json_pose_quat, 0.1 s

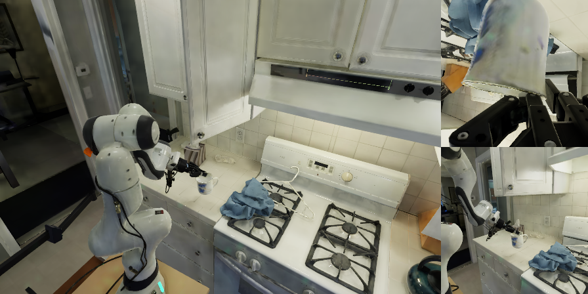R 530 41 193, 50 -73 -47, 78 61 -13, 10. Camera -342 -504 980, 76 39 -52, 46 -89 0
{"arm": {"position": [0.530, 0.041, 0.193], "rotation": [0.435, 0.346, 0.786, -0.272], "gripper": 0.010}}

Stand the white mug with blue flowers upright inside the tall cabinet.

{"arm": {"position": [0.513, 0.041, 0.204], "rotation": [0.425, 0.343, 0.788, -0.284], "gripper": 0.000}}
